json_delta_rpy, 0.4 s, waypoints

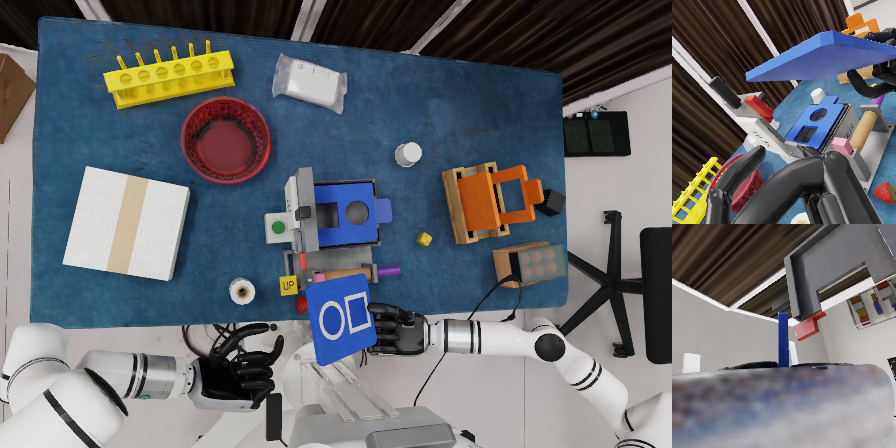R 257 17 223, 63 67 39, -16 60 -79, 8, tips -8 101 110, -28 110 142, -26 72 85, -38 80 64, -56 81 57. L 223 175 242, 81 -55 -21, -57 -63 -54, 32, tips 24 95 113, 48 126 137, 41 79 83, 54 82 67, 68 86 54. Camera 348 258 949, 6 -25 -97, 0 -97 25

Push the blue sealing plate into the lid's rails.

{"right": {"position": {"x": 61.1, "y": -8.3, "z": 9.1}, "rotation": {"roll": 12.6, "pitch": 0.5, "yaw": -9.1}, "grip": 0.00, "index": {"index_x": 0.0, "index_y": -0.2, "index_z": -0.1}}, "left": {"position": {"x": -3.7, "y": -23.5, "z": 10.0}, "rotation": {"roll": -11.3, "pitch": 9.9, "yaw": 6.6}, "grip": 0.39, "index": {"index_x": 0.0, "index_y": -0.3, "index_z": -0.1}, "middle": {"middle_x": 0.0, "middle_y": 0.0, "middle_z": -0.1}}}
